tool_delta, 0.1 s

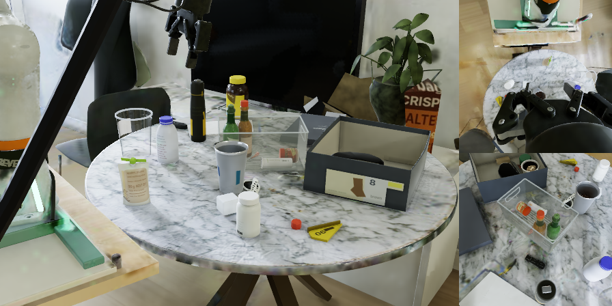R -107 229 1087, -25 97 1, -51 -14 85, 88. Camera 596, 0 38 93, 100 0 0

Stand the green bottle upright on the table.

R481512508501500499499
